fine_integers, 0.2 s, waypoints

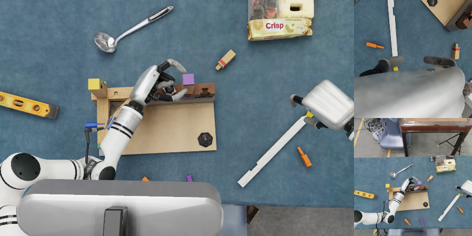R 384 -353 213, -2 28 -96, 72 67 18, 38, tips 3 96 121, -9 129 148, -17 78 93, -35 75 87, -51 83 81. L 466 -59 196, 8 -100 0, 100 8 3, 37, tips -1 88 123, 19 121 151, 18 81 75, 34 84 74, 51 87 68. Camera 226 -42 1136, 15 0 -99, 0 -100 0
38441,-35291,21318,-11609,-27551,-3752,3805,335,9619,12089,-922,12939,14800,-1730,7838,9293,-3456,7481,8737,-5129,8322,8140,46614,-5855,19619,11625,12218,-11307,3694,-82,8768,12322,1910,12101,15085,1823,8052,7511,3379,8360,7351,5090,8653,6837

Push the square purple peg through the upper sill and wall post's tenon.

38420,-35264,21275,-11630,-27421,-3857,4283,362,9678,11990,-928,12790,14776,-1735,7837,9309,-3454,7481,8732,-5127,8321,8132,46693,-5855,19896,11635,12166,-11347,4286,-92,8794,12275,1912,12037,15069,1827,8044,7519,3376,8364,7344,5084,8659,6823
